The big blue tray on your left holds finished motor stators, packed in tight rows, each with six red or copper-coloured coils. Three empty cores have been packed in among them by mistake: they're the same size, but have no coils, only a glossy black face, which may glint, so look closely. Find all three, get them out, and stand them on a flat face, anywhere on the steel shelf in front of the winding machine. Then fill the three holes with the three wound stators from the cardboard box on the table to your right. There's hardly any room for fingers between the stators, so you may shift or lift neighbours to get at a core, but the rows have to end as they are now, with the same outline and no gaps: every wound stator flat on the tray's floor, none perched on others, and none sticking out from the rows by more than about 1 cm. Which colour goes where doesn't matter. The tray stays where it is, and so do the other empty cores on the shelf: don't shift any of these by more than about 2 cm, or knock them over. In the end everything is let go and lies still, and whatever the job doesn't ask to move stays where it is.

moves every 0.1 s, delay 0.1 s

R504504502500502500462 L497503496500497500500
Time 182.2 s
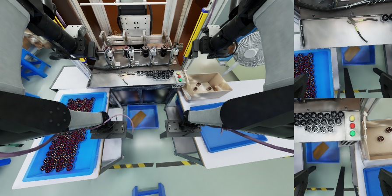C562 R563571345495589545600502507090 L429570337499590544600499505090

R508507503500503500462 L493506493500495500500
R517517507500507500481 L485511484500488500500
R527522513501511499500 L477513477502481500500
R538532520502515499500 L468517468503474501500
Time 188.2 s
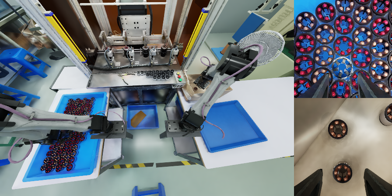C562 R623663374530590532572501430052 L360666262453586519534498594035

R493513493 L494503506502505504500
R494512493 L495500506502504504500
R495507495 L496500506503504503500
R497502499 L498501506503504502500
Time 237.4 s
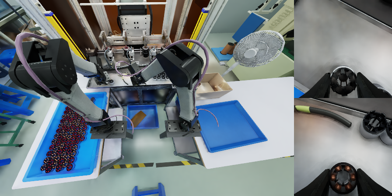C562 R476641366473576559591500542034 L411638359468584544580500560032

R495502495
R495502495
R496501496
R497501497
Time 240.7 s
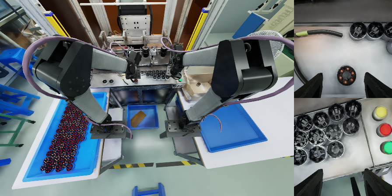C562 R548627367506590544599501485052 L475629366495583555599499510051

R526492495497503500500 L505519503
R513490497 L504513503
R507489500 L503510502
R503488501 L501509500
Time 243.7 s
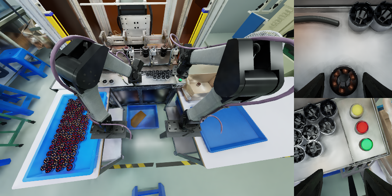C562 R557625366508591540598500481052 L476640365493584554599501511045

L501500500500501499490
L501500500500501500490
L501500499499501500490
L501500499499501500490
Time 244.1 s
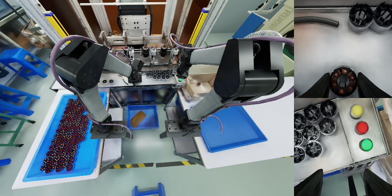C562 R557625366508591540598500481052 L476640365493583555599501511034

L501500499499501500495
L501500499499501500495
L501500499500501500495
L501500500499500500505
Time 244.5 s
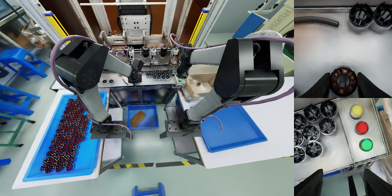C562 R557625366508591541598500481052 L476640365493583555599501511033

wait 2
R506501500501501500500 L500495500
R513501500501501499500 L500491500
R528503501504503498500 L500477500500497500500
R540504501505504497500 L499464501501494500500
R556505501508505496500 L490457501502490499500
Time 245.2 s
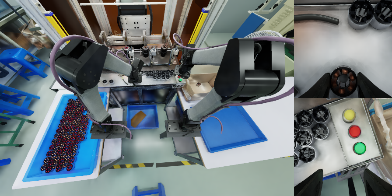C562 R563625366510590542597500477052 L476639364493585551599502511033

R566502506512505495500 L482454502505488499500
R574501509515505494500 L461467498505485500500
R577500512516504493500 L443480495503483501500
R578501514516503492500 L422490492503480502500
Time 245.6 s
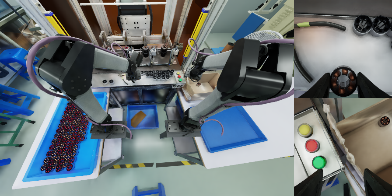C562 R586627367519585549594499465052 L472629364491585552598499519033

R578504515515503492500 L413496488502480502500
R577503515516503492500 L413496487503481502500
R578499517517503492500 L416493491505483502500
R572497522518503491500 L419492492506485501500
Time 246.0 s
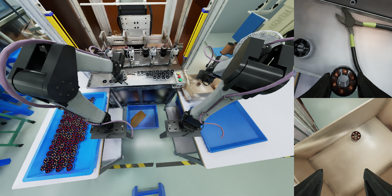C562 R612632368528578555589500455052 L443630357478586545591502542033

R564497525518502490500 L419492492506486501500
R543510527514500492500 L421493486506487502500
R529522526510498494500 L423494482506487502500
R515531525507497495500 L429495471506486503500
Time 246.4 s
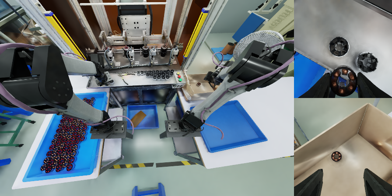C562 R631637373536569563586501449052 L416632350469587539580501560033

R508534524505497496500 L433495463506485503500
R505535523505498496500 L441498453505485504500
R503535524505498496500 L445500447505485504500
R502529523505498496500 L449509446505485504500
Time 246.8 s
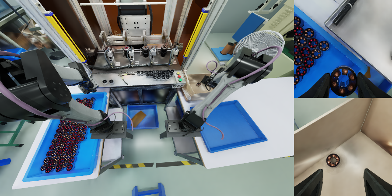C562 R634652377536568564587501450052 L395634333463587532566501575033

R500525522504498496500 L450515447505486505500
R501518519504499497500 L451524453505487506500
R501516517504500497500 L451531458505487506500
R500515514503500498500 L456532468504490507500
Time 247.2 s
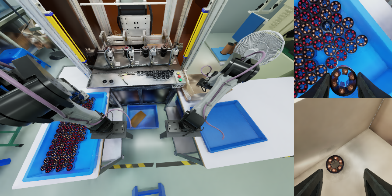C562 R634662381535567566588501452052 L381643311458588523548500588033

R500516512503500498500 L458527475505492508500
R499510509 L466520490506496510500
R499505507 L471517498506498511500
R499500506 L480514504505500510500
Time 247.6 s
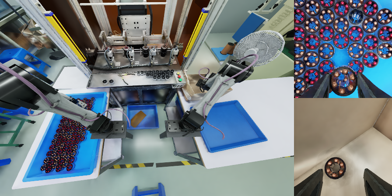C562 R634666383535566566588501452052 L374657300457589518538500592033

R499500506 L484512505504501509500
R498501505 L485506505504500509500
R498501505 L486504504504500508500
R498502504 L488499503503499507500
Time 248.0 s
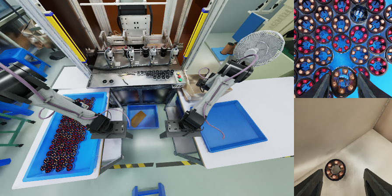C562 R634666384536565567588501452052 L372664300455587520539499592033

R499502502 L489496502503499506500
L490494501502499506500
L492495501502499505500
L493496500502499504500
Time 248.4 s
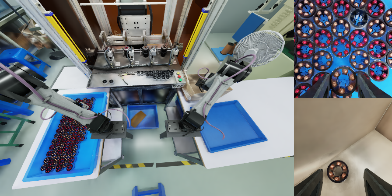C562 R633666385536564568588501452052 L371664301453586521540499592033

L495496499501499504500
L496497499501499503500
L497498499
L497498500
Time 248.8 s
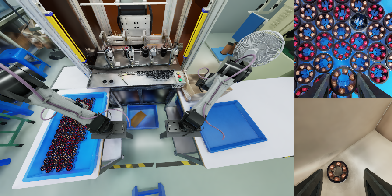C562 R634666385536564568588501452052 L370663301451584522539499592033

hold
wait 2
L500503499
L501506498
L501508498
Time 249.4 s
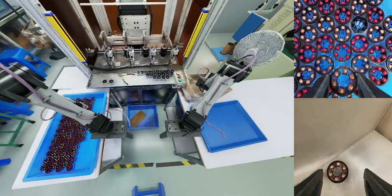C562 R634666385536564568588501452052 L370663301450584522539499592033

L501507499
L499506500
L499505500
L498506501
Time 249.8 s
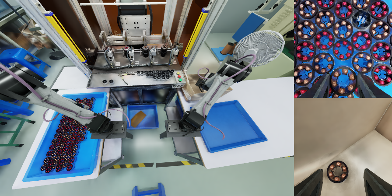C562 R634666385536564568588501452052 L370666300451584522539499592033

L498507501
L497505501
L496505501
L496505502
